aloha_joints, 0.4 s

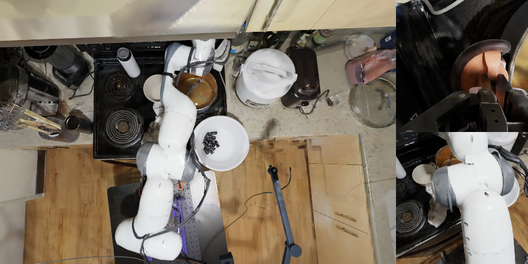R joints -26 55 1 -52 0 114 -86, 731 -358 164, 10 -4 -99, -85 51 -10, 13. Camera 261 -240 1250, 12 -2 -99, -19 -98 0
[-0.462, 0.959, 0.011, -0.916, -0.006, 1.983, -1.507, 0.14]

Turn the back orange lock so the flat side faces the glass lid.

[-0.471, 0.960, 0.018, -0.913, -0.018, 1.986, -1.506, 0.00]
